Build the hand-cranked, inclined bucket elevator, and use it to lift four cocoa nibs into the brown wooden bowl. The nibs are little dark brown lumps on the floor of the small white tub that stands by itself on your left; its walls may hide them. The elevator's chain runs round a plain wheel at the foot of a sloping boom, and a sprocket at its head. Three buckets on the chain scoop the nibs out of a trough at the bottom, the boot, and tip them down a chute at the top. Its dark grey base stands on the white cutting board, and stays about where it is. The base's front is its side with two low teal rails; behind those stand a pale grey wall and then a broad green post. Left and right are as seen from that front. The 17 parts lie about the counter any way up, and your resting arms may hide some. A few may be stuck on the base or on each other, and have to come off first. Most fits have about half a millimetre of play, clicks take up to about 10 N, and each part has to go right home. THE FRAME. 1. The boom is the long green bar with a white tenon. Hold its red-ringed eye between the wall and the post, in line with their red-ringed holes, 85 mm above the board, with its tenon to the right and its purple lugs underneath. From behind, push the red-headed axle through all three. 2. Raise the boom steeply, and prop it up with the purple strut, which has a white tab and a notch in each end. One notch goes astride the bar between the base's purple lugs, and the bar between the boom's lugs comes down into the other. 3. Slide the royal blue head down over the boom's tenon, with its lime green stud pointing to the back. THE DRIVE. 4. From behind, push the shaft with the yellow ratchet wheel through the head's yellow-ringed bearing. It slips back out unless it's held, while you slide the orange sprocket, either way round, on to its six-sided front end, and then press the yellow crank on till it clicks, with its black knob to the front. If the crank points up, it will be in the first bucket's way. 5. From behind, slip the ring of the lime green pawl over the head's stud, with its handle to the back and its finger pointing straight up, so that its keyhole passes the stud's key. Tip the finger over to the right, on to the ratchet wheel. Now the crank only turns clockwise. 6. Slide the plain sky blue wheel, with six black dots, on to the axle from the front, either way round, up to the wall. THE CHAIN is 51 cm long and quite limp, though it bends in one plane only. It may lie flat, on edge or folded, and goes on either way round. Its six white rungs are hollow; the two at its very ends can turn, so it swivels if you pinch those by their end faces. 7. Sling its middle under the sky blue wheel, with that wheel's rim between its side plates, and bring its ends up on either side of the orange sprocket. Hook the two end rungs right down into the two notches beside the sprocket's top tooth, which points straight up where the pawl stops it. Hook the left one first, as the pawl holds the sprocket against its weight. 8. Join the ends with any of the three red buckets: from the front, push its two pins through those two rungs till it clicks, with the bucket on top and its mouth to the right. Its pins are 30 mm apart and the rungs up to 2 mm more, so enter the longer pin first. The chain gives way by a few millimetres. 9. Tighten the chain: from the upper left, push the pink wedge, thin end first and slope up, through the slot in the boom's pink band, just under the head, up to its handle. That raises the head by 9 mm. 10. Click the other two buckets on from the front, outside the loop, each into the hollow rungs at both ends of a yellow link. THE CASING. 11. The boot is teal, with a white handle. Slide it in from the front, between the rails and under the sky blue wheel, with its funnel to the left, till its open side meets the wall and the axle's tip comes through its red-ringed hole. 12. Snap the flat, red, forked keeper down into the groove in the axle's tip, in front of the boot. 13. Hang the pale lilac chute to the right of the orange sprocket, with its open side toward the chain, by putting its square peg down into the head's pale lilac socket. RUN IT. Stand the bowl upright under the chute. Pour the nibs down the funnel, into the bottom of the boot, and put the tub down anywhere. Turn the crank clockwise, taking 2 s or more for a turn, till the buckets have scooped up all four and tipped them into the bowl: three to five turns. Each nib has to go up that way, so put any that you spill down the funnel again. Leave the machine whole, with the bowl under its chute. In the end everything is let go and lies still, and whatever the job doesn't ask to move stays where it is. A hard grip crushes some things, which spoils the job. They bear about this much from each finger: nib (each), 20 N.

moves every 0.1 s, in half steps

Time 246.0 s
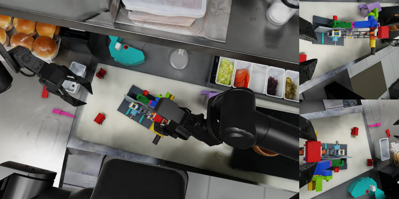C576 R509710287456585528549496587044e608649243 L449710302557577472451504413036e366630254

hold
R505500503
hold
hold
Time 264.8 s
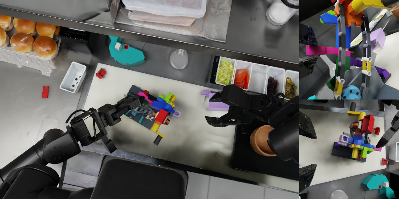C576 R551710294451585517530499595055e621645211 L496726310577531556445577533020e381688219

L512514491
L509510496
L509510496
L509510496
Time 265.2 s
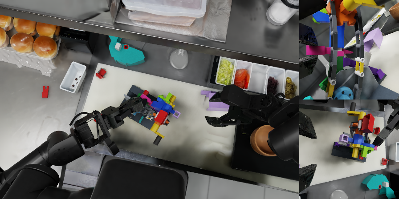C576 R551710294451585517530499595055e621645211 L498728308577531556445577533020e383690218

L508506498
L506506499
L505506497
L503506497
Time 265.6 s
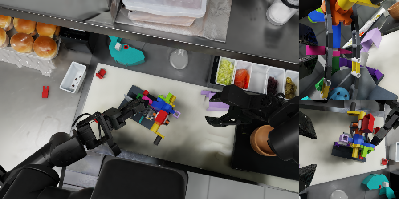C576 R551710294451585517530499595055e621645211 L500730307577531556445577533020e384691217

L503506497
L503506497
L503504497
hold
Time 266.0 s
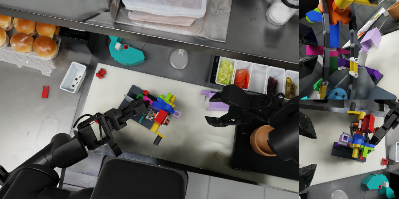C576 R551710294451585517530499595055e621645211 L500730307577531556445577533020e385692217

hold
hold
L500502500500500502514
L500502500500500502513
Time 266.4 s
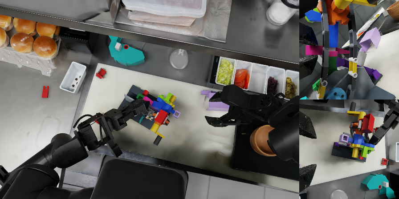C576 R551710294451585517530499595055e621645211 L501731306577531556445577533024e385692217

L498500502500500500511
L496494509502500500505
L495496507
L497496505
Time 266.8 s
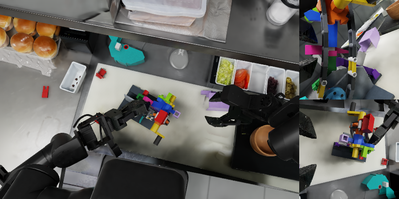C576 R551710294451585517530499595055e621645211 L500731306577531555445577533032e384691217

hold
hold
L489494494
L481492488
L480494482
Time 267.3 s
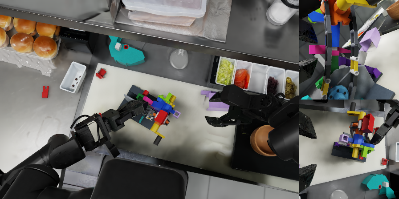C576 R551710294451585517530499595055e621645211 L498730305577531556445576534032e382689216

L484494483
L487494488
L490496490
L492496492
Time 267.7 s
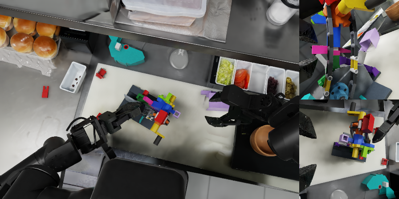C576 R551710294451585517530499595055e621645211 L495729303577531556445576534032e380686215

L492498492
L492496493
L492498493
L494496493
